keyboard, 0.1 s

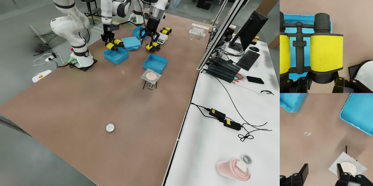R 76 476 790, -23 95 -22, 97 24 2, 62. L -256 633 1017, -9 97 -24, -60 -24 -76, 43. Camera 776, 5 80 59, 100 -7 0

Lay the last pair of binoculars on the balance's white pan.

L> x40
